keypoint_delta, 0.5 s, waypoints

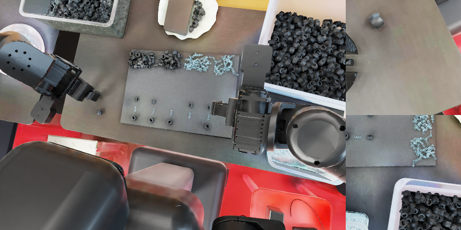R 61 670 80, 2 98 20, 99 1 -13, 94. L -397 834 160, 0 100 0, -81 0 59, 22. Camera 850, -16 98 10, 99 16 0

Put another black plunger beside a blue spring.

R500500500501500500501500500 L501500500513501490487501510
